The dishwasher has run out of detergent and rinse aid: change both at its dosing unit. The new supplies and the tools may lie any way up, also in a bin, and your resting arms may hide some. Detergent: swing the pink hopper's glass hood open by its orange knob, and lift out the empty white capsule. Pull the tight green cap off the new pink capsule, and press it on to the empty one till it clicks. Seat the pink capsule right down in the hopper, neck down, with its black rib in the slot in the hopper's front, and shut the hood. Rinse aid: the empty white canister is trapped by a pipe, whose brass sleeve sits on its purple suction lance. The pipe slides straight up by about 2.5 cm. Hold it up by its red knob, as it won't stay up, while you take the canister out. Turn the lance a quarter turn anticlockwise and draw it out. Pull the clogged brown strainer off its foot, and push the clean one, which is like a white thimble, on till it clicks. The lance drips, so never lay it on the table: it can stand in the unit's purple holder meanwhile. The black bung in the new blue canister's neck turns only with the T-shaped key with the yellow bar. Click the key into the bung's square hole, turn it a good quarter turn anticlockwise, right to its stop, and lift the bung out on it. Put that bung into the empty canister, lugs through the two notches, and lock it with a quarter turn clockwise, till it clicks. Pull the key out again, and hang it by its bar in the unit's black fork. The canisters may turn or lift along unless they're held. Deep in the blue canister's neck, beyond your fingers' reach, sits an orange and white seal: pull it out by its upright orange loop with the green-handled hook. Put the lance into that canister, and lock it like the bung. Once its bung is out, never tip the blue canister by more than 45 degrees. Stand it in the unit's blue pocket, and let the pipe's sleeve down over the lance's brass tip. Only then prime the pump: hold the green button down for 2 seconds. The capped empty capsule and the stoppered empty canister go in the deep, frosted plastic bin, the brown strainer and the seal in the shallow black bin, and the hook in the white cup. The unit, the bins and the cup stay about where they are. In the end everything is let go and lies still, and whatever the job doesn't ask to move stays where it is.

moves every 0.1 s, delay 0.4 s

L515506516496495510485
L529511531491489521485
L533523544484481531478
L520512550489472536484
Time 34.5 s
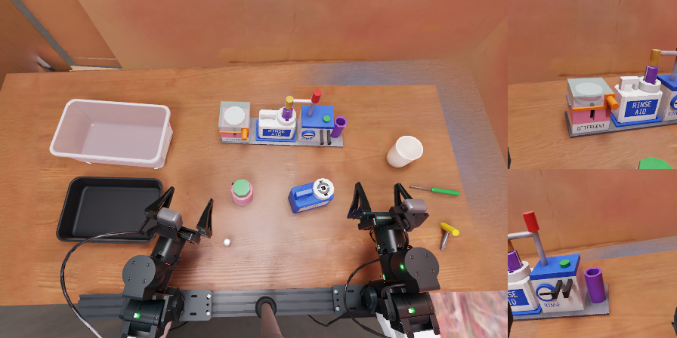C569 R567651299497503600599516503093 L462652295531503595595493469093

L517498553495470536477
L519495552497471535484
L521504549497474534486
L523510546497476532493
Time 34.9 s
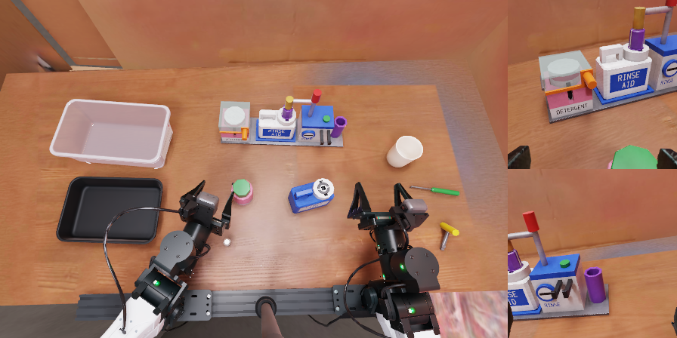C569 R567651299497503600599516503093 L477659303530524592594509467067

L518517541498480527500
L515518538500483521500
L503511535502488513500
L496505533504492507500
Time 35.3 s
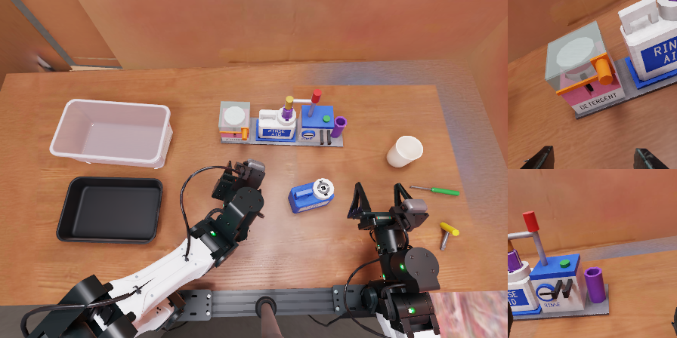C569 R567651299497503600599516503093 L488666319496541591588545483043

L494497522504495503500
L495494515503496502500
L499493508503498502500
L499493507503498501500
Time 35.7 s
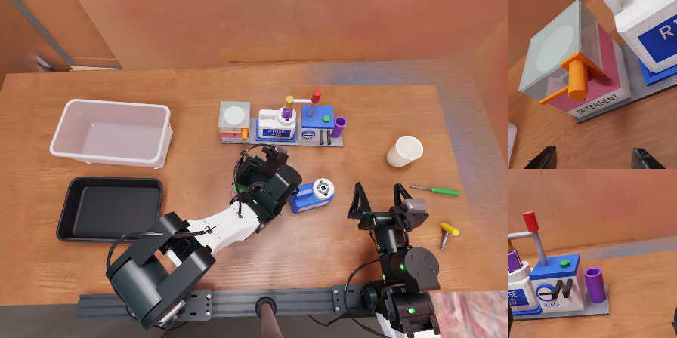C569 R567651299497503600599516503093 L494676330476543587577563491042

L499494506502498501500
L498495506502498501500
L498495506502498501500
L498495506502498501500
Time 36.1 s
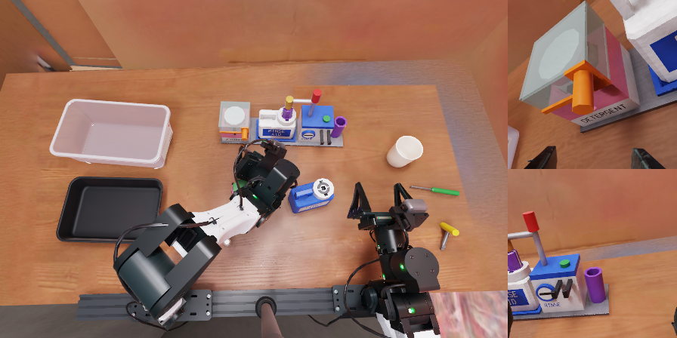C569 R567651299497503600599516503093 L493676333474541587577564493042

L498495506502498501500
L498495506502497501500
L499495506502497501500
L499495506502497501500
L499495506502498501500
L498495505502498501500
L498496505502498501500
L498496505502498501500
L498496505502498501500
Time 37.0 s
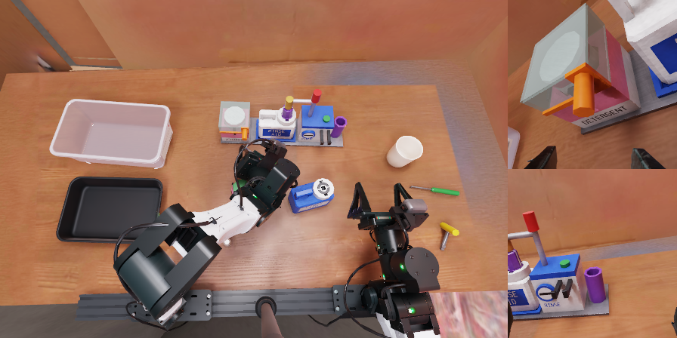C569 R567651299497503600599516503093 L493676333474541587577564493042

L498496505502498501500
L498496505502498501500
L498496505502497501500
L498497505502498501500
L499497504
L499497503
L499497502
L499498502
L497497509
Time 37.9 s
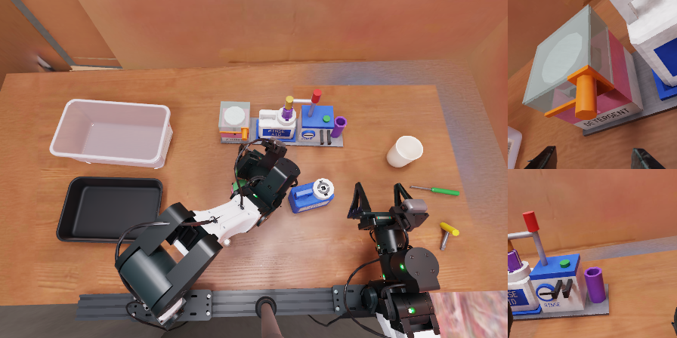C569 R567651299497503600599516503093 L492676334473540588576564495042

L496497517501497500500
L495498522501497500500
L497499523
L497502521
L499504520
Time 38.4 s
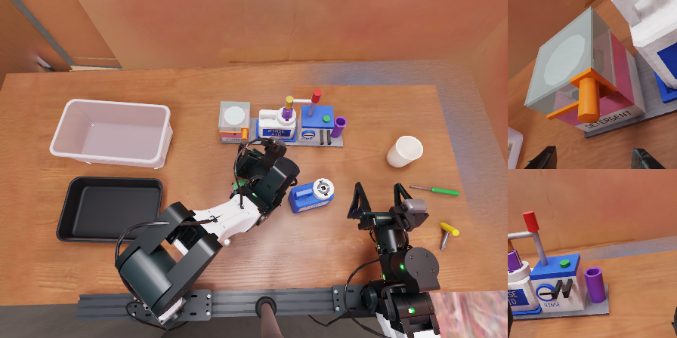C569 R567651299497503600599516503093 L492675335472539588576564496042

L500505518
L502505515
L503503511
L505501507
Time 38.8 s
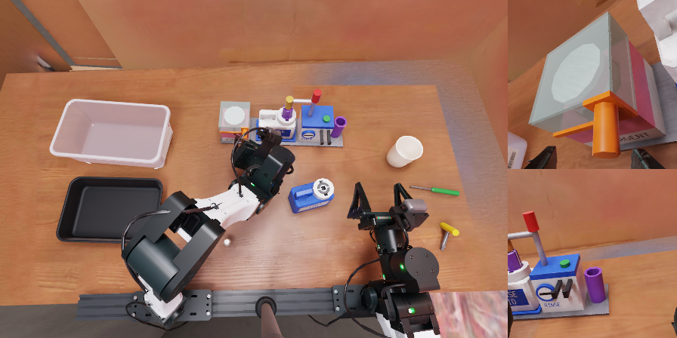C569 R567651299497503600599516503093 L489676342468538587576565500042

L506501504500503499500
L507501502500504498500
L506502501500503499500
L505503500499503499500
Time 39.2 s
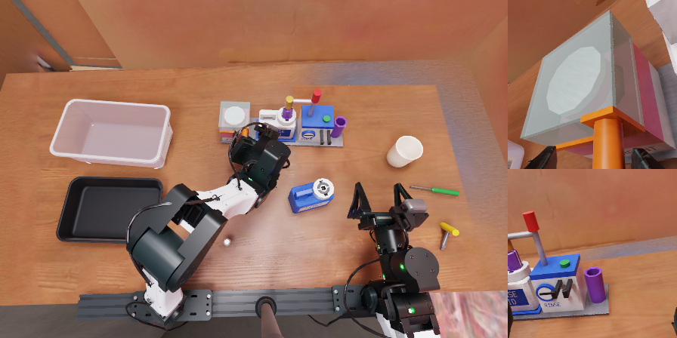C569 R567651299497503600599516503093 L488677345468538587576565499042

L504504500
L503504500
L503504500
L503504499
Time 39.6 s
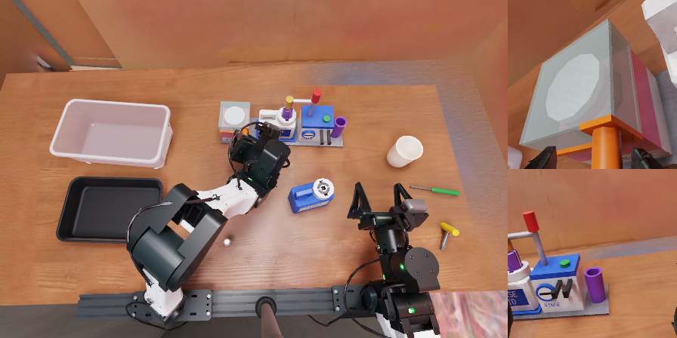C569 R567651299497503600599516503093 L489677346470537588576565499042

L503504499
L503504500
L503504499
L503504499
L503504499
L503504499
L503504500
L502504499
L501503499
L501503499
L500503499
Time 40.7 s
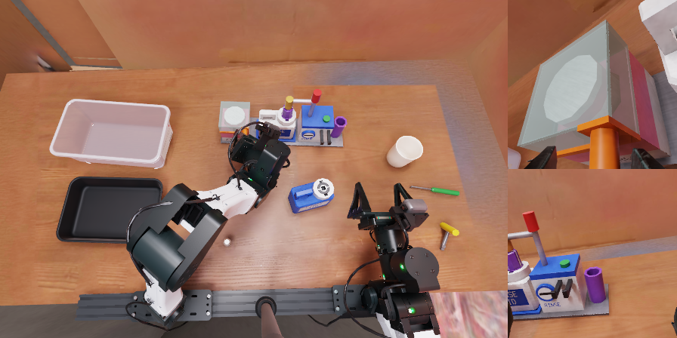C569 R567651299497503600599516503093 L489677346470538588577564498042

L500503499
L500503499
L500503499
L500503499
L500503499
L500503499
L500503499
L499503499
L499502499
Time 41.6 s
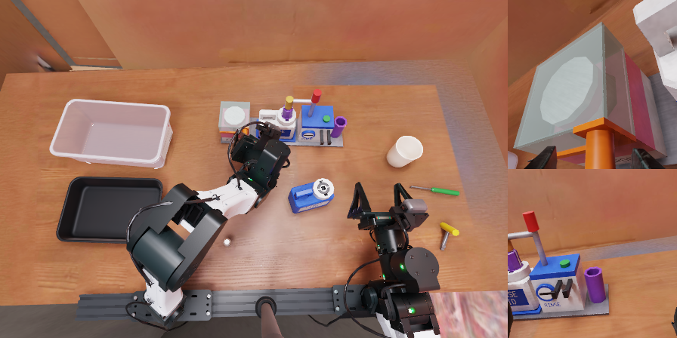C569 R567651299497503600599516503093 L489677346472538588577564497042

L499501499500500500475
L499501499500500500475
L499501499500500500489
hold
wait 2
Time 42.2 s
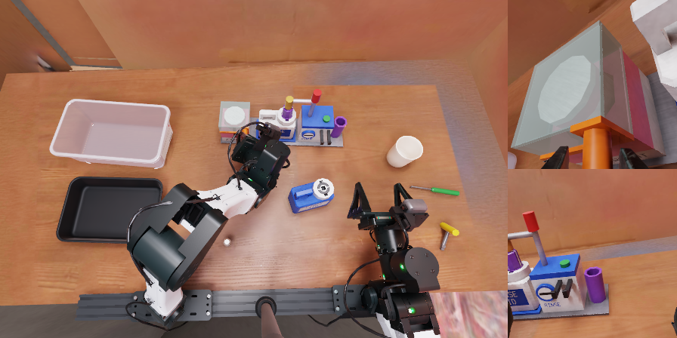C569 R567651299497503600599516503093 L490677346472538588577564497023

L493490497499500489500
L487480495499500477500
L482468497500499467500
L482457501503498460500
L476461502503497460500
L474469502502497460500
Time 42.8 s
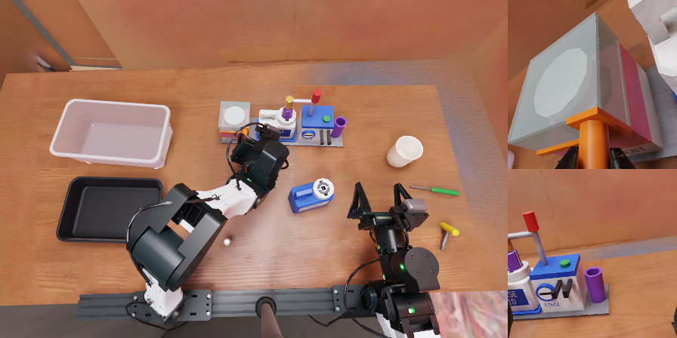C569 R567651299497503600599516503093 L488679345474542587578562494017

L472476502501498460500
L472480501501499460500
L474486499500500460500
L477490498500501460500
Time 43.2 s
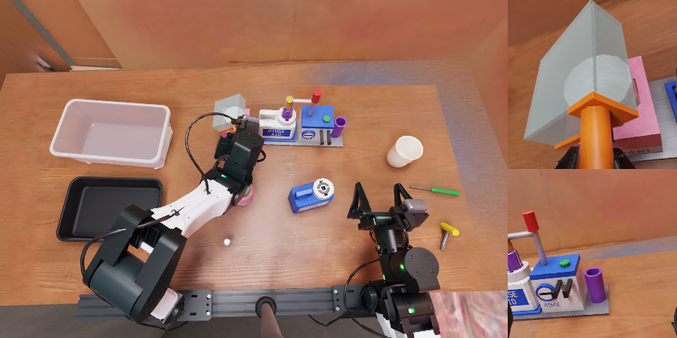C569 R567651299497503600599516503093 L482670345490550586595531494017

L481496498499503462500
L485501498498504464500
L492500497499504468500
L496501497499505472500
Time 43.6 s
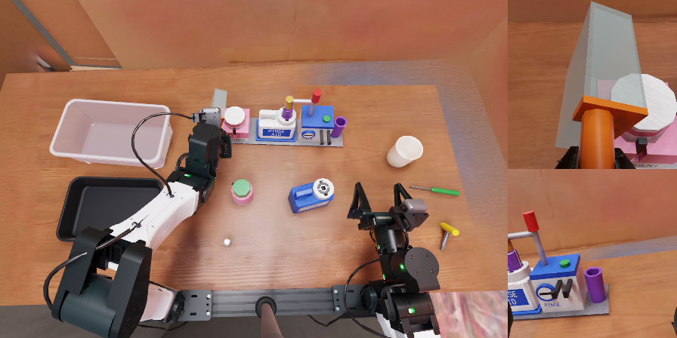C569 R567651299497503600599516503093 L469667346504551586600493499017

L503502496498505481500
L504503497497503488500
L503498499499502494500
L502494502501501497500
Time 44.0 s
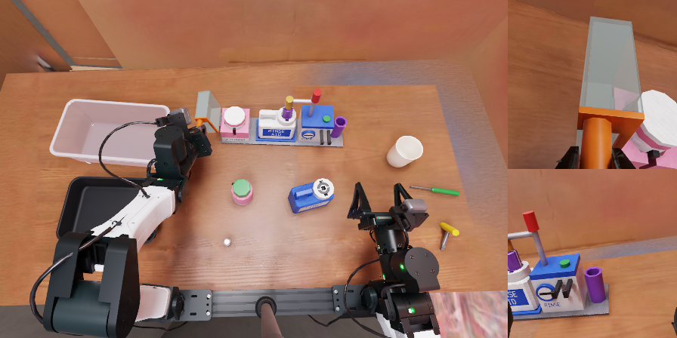C569 R567651299497503600599516503093 L460668346519547586592462500017

L501493502
L501493502
L501493502
L501493502
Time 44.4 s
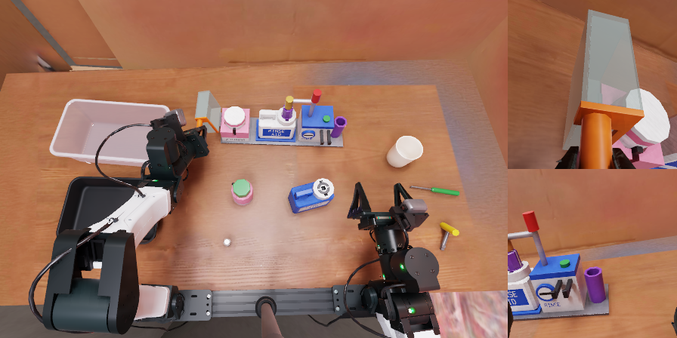C569 R567651299497503600599516503093 L461668346527545585587452498017

L501493502
L501493502
L501493502
L500493502
L500494502
L500494502
L500494502
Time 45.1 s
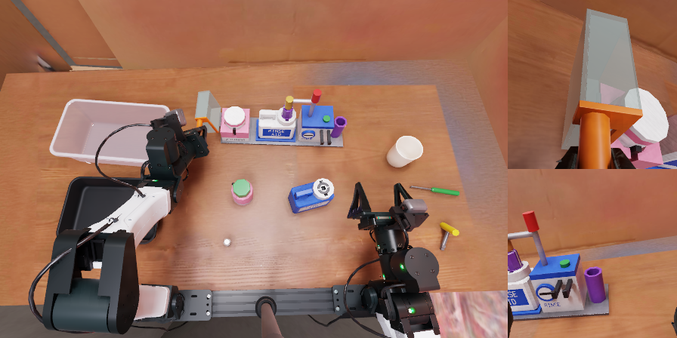C569 R567651299497503600599516503093 L461668346528545585587451498017

L500494502
L500494502
L500494502
L500494502
L500494502
L500494502
L500494502
L500495502
L500496501
L501496501
L500496501
L501496501
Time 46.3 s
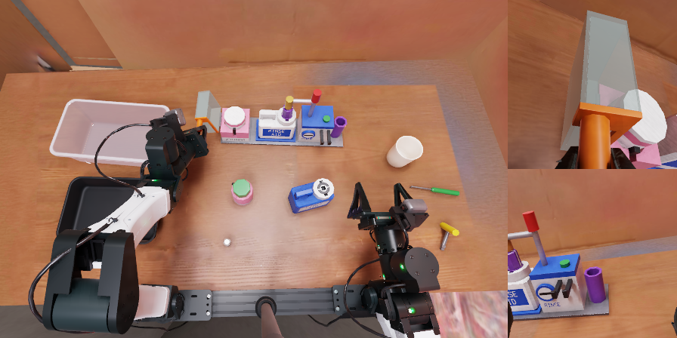C569 R567651299497503600599516503093 L461668346528545585587450498017

L501496501
L500496501
L500496501501500500524
L501497501501500500524
L500498500500500500512
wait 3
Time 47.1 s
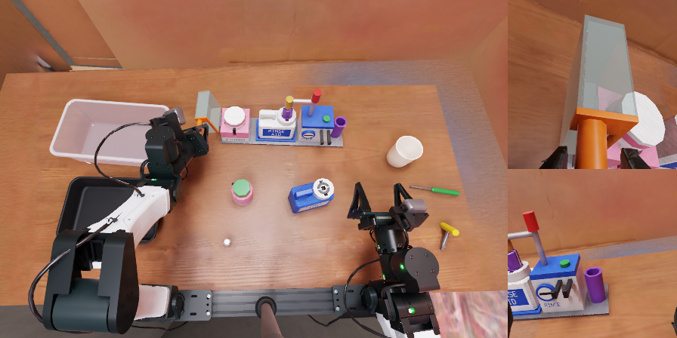C569 R567651299497503600599516503093 L461667347528544585587450497035

L496498483
L492495467497500500500
L503488463494494505508
L516487466491488511508
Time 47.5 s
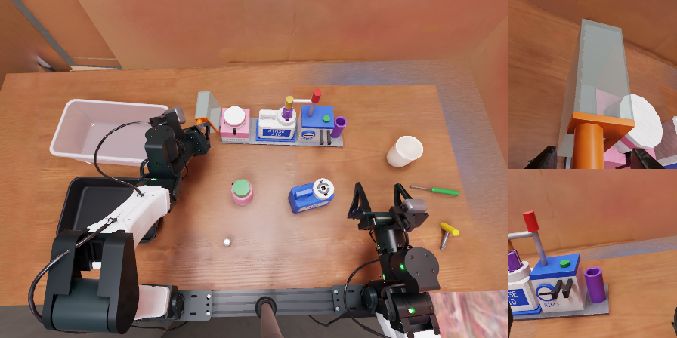C569 R567651299497503600599516503093 L461666347528543586587450497041

L535494485487481518517
L540496504485474524514
L537503526486469526516
L529514538487466527510
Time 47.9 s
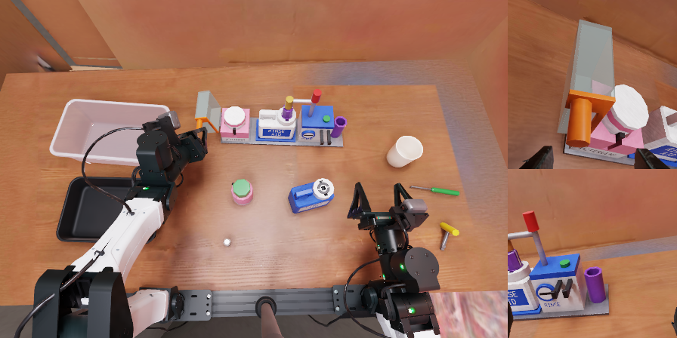C569 R567651299497503600599516503093 L462661338527547584587451500047

L516526544491468525505
L510528547495472522500
L496528538499479516500
L489527531502486510500
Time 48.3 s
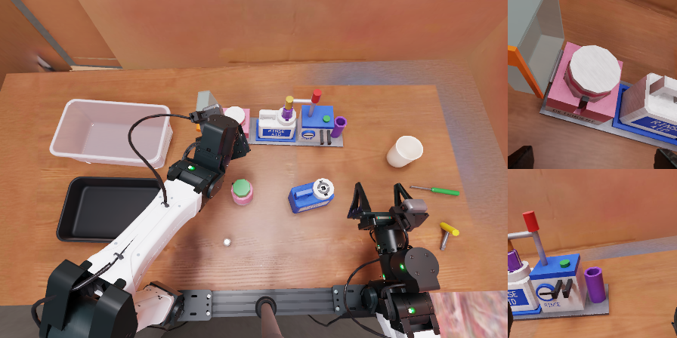C569 R567651299497503600599516503093 L482660338503569573595475519069

L487520515502492507500
L489513508501495506500
L491511503501496506500
L493511502500497506500
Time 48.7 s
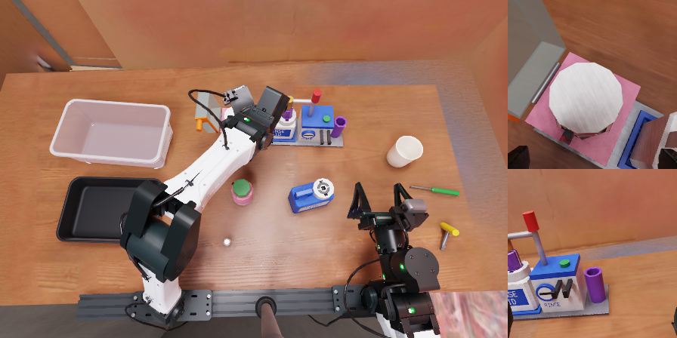C569 R567651299497503600599516503093 L488668352475573563591496542072

L493512501500497506500
L493513501499498506500
L493513501499498505500
L493513501499498505500
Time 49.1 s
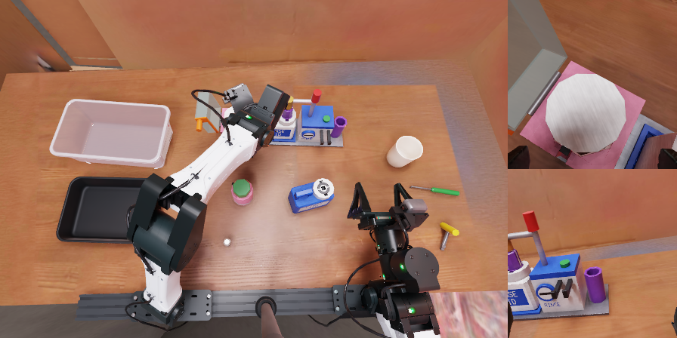C569 R567651299497503600599516503093 L487669354472572564590496544072

L493513500499498505500
L493514500499498506500
L493514499498498506500
L493514499498498506500
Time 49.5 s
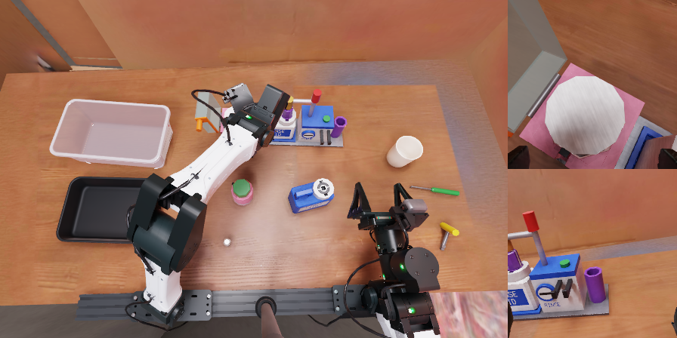C569 R567651299497503600599516503093 L487669355472571564589495545072

L493514499498498506500
L493514499498498506500
L493514499498498506500
L493514499498498506500
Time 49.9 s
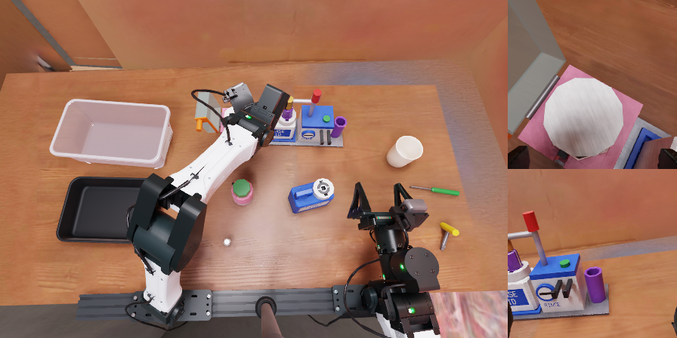C569 R567651299497503600599516503093 L487668355472571564589495545072

L494513499498498505500
L495510499499498504500
L497505499
L498503498
L499503498
L499503498
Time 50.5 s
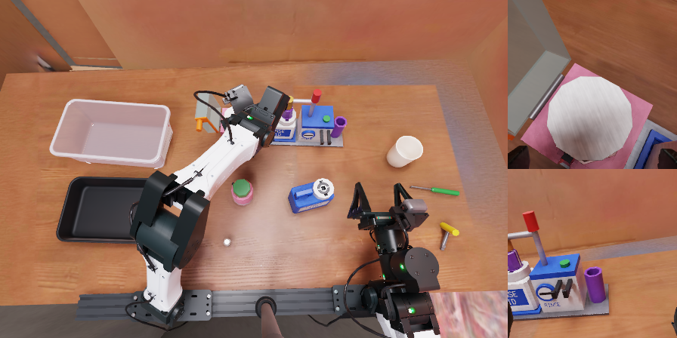C569 R567651299497503600599516503093 L486671355469571563589498546072

L499504498
L500504498
L500504498
L498514499497501501500
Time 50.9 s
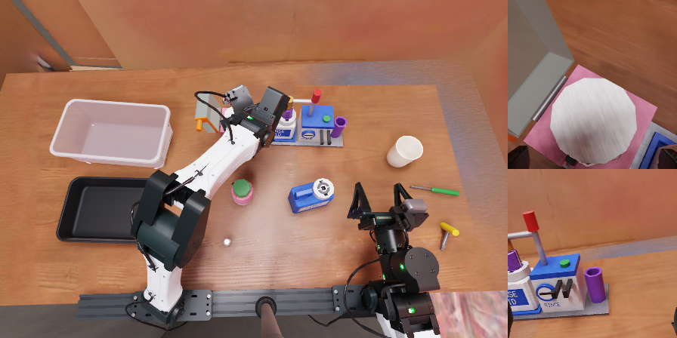C569 R567651299497503600599516503093 L485671355467570563589499546072

L496524501495502500500
L496525507496502500500
L496523510497503500500
L497521510497503500500
L497519509497503500500
L498517508497503500500
L499514508498503499500
L502509506498503499500
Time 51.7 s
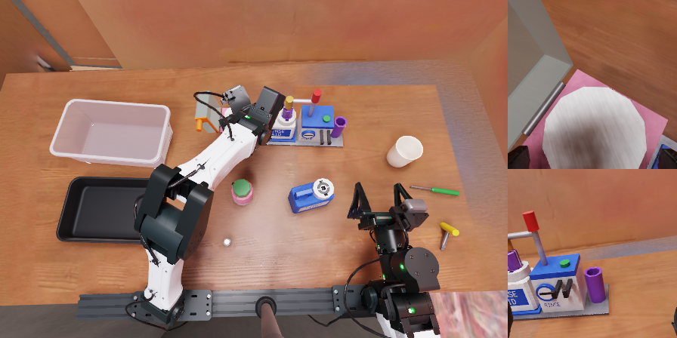C569 R567651299497503600599516503093 L484676358467570563588499547072

L503505504499503499500
L503501503
L502499503500502500500
L502499503
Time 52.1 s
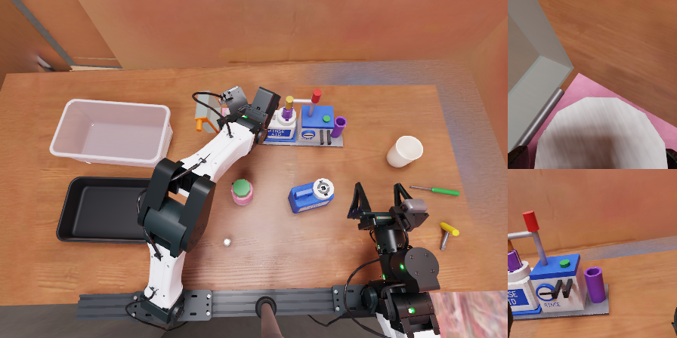C569 R567651299497503600599516503093 L482680361467571562588500547072

L502499503
L502499502
L501501502
L501501502
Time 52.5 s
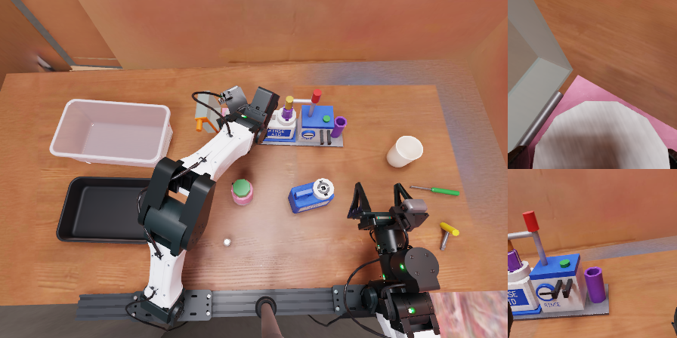C569 R567651299497503600599516503093 L481680361467571562588500547072

L502501502
L502501501
L502501501
L502501501
L502501501
L502501501
L502501501
L502501501
L502501501
L502500501
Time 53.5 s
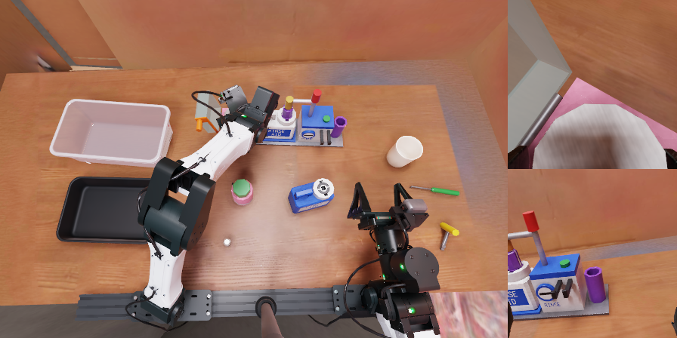C569 R567651299497503600599516503093 L481680362467571563588500547072

hold
hold
hold
hold
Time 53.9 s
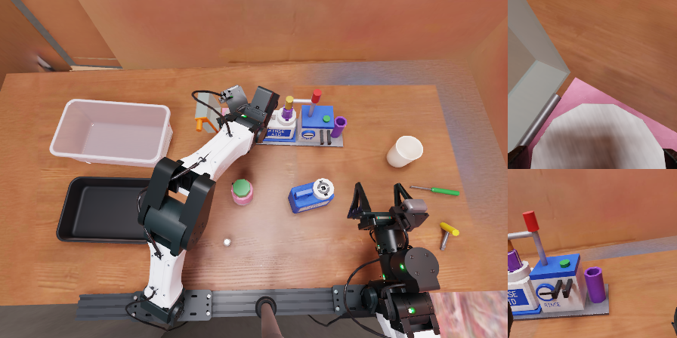C569 R567651299497503600599516503093 L482680362467571563589501546072

L500501500500500500460
L500501500500500500460
L500501500500500500460
L500501500500500500460
L500501500500500500460
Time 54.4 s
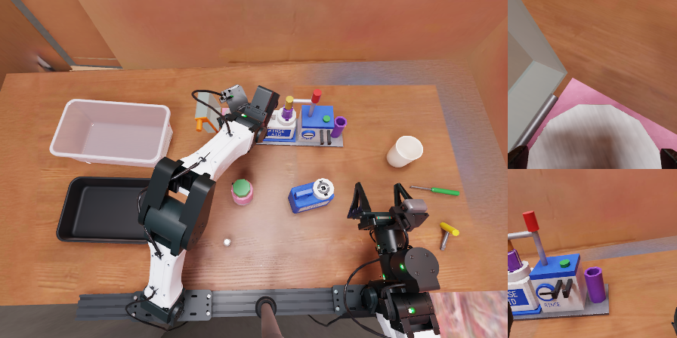C569 R567651299497503600599516503093 L482680362468571563589500545065

L503484498501500499490
L506467496502500498490
L506455497502500498490
L505446497504500498490
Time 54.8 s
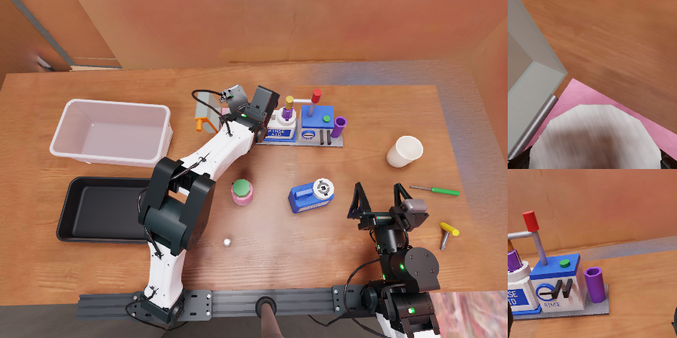C569 R567651299497503600599516503093 L482680362468571563589501545059

L504440496505500497490
L504436493506500497490
L505437473505499497490
L508439454505499497490
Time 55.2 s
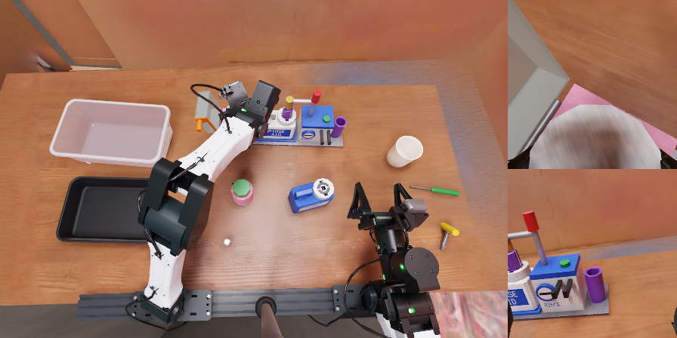C569 R567651299497503600599516503093 L482676362467572561589503545059

L508443437505498497490
L503451427505496498490
L482479435505493499490
L464503446506491499490
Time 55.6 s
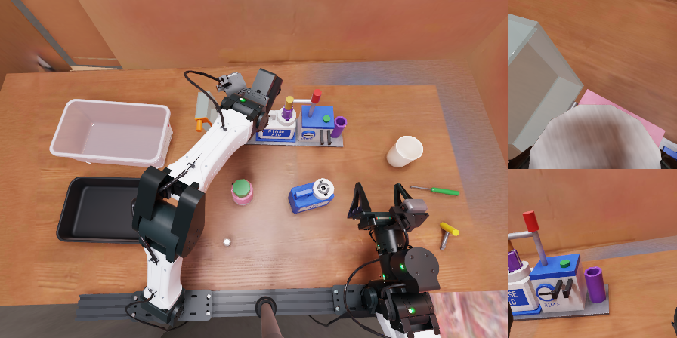C569 R567651299497503600599516503093 L482664357467574559589505544059

L452532468504492500490
L447548485502494501490
L444561498499495503490
L446568501495498504490
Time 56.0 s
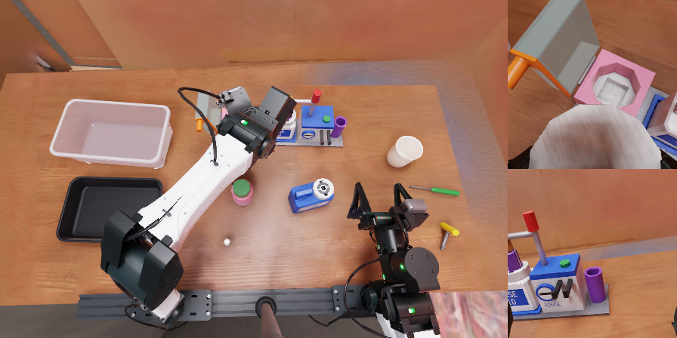C569 R567651299497503600599516503093 L484653337470574561590501544059

L465555498495501504490
L481547492493503504490
L494534488494503503490
L498525490496503502490
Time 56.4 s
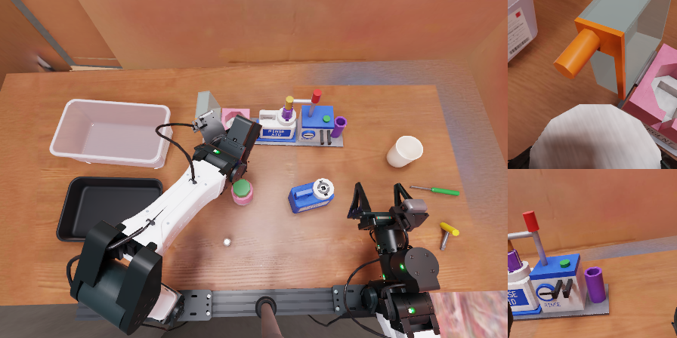C569 R567651299497503600599516503093 L468669335466571562586495552059

L498520490497502502490
L497519490497501502490
L497515489497500502490
L497514488496500502490
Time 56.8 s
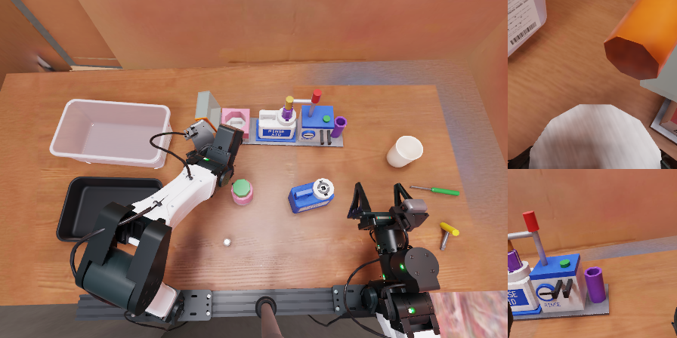C569 R567651299497503600599516503093 L461682336466572561586498551060

L496510490497500503490
L496506493498499503490
L496506493498499503490
L496506493498499503490
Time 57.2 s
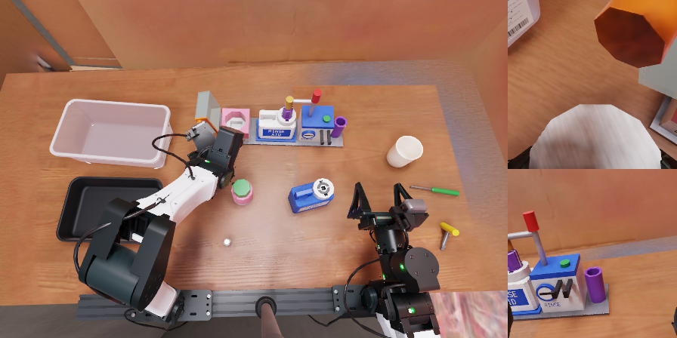C569 R567651299497503600599516503093 L462684337466571562586497550060

L496506493498499503490
L496506493498499503490
L496506493498499503490
L496506494
L497506494
L497505494
L497505494
L497505494
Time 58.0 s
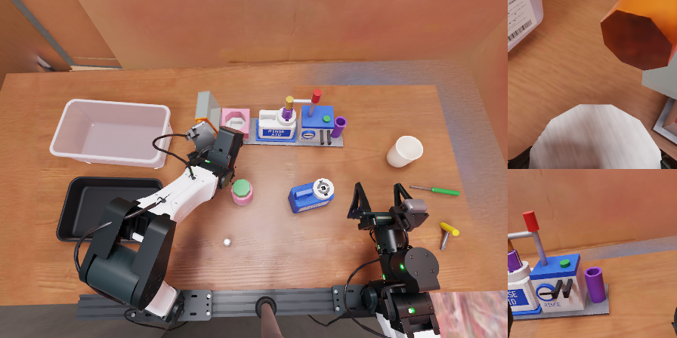C569 R567651299497503600599516503093 L461684337465570562586498551060

L498505494
L498505494
L498505494
L498505494
L498505494
L498505495
L499504496
L499505496
L499505496
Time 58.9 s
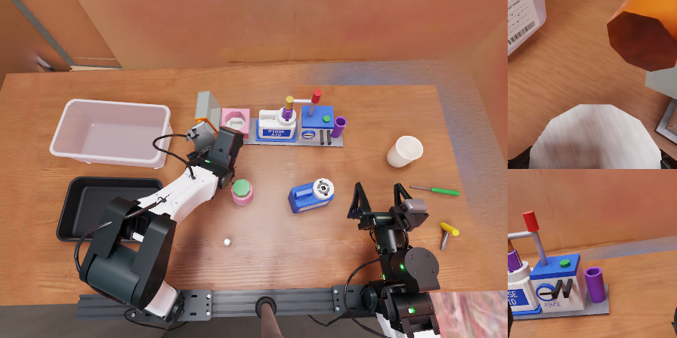C569 R567651299497503600599516503093 L461684337464570562586499551060

R479503504486502504500 L499505496499500499526
R459507507471505508500 L499505496498500499526
R452502509462512510493 L499504496498500499522
R463491512465523512493 L503496504
